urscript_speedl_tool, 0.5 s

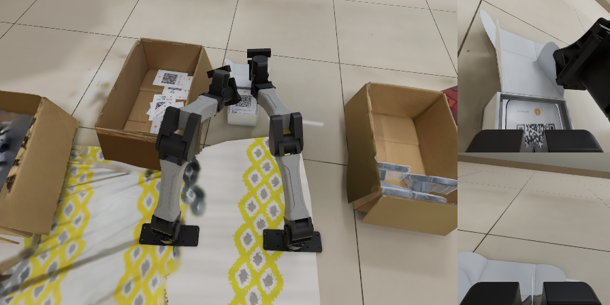R 146 784 857, 6 25 97, 100 -9 -3, 1. L 65 800 701, 46 51 73, 84 -51 -17, 0. Camera 878, 2 88 48, 100 -2 0

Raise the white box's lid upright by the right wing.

speedl(in_tool([-0.001, 0.005, -0.007, -0.02, -0.03, -0.01]), a=5) # right
rq_move(255) # right
speedl(in_tool([0.000, 0.002, -0.001, 0.00, 0.00, 0.00]), a=5) # left
rq_move(255) # left
